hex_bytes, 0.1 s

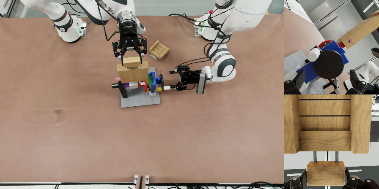R -51 515 325, 12 3 -99, 99 1 12, 69. L 135 762 365, -99 0 -11, -6 -83 56, 89. Camera 932, -2 94 34, 100 2 0

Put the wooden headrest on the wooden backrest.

81A8007FF800800800AE3800800800800800800000
